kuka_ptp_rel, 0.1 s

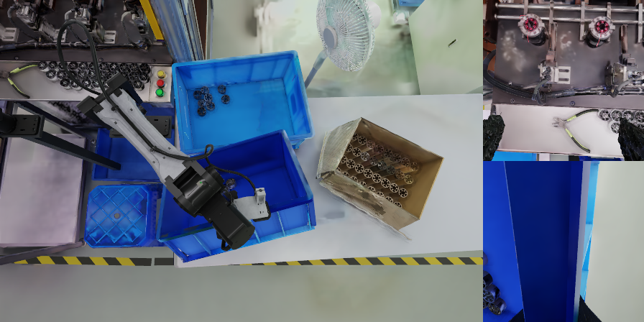R joints -135 111 106 -60 -4 -59, -325 -562 192, -26 -34 -90, -93 -18 33, 14. L joints 13 77 99 -84 5 11, 276 272 320, 48 1 -88, 1 -100 -1, 94. Camera -298 -542 851, 20 -4 -98, -1 -100 4

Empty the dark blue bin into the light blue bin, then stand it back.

R: PTP_REL {A1 0.22, A2 0.42, A3 -0.36, A4 -0.44, A5 0.28, A6 0.05}
R: GRIP(0.0)
